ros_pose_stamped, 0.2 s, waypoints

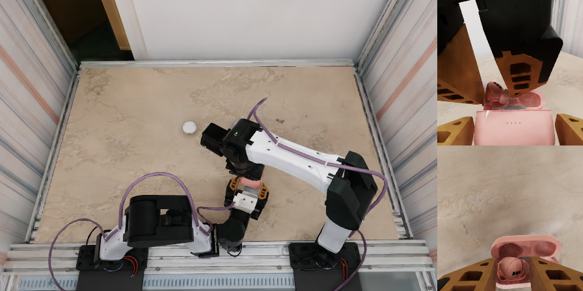R 212 -89 143, 20 -20 -96, -36 -93 12, 22. L 183 -93 119, 94 -33 1, -33 -94 -3, 60. Camera -167 -7 962, 49 0 -87, -1 -100 -1
right_pose: {position: {x: 0.2120, y: -0.0889, z: 0.1427}, orientation: {x: 0.974, y: -0.174, z: 0.118, w: 0.082}}
right_gripper: {position: 0.0224}
left_pose: {position: {x: 0.1830, y: -0.0933, z: 0.1192}, orientation: {x: 0.693, y: -0.130, z: 0.701, w: 0.109}}
left_gripper: {position: 0.0601}

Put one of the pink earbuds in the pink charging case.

right_pose: {position: {x: 0.2089, y: -0.0875, z: 0.1390}, orientation: {x: 0.975, y: -0.173, z: 0.112, w: 0.084}}
right_gripper: {position: 0.0182}
left_pose: {position: {x: 0.1826, y: -0.0944, z: 0.1199}, orientation: {x: 0.693, y: -0.129, z: 0.700, w: 0.111}}
left_gripper: {position: 0.0186}
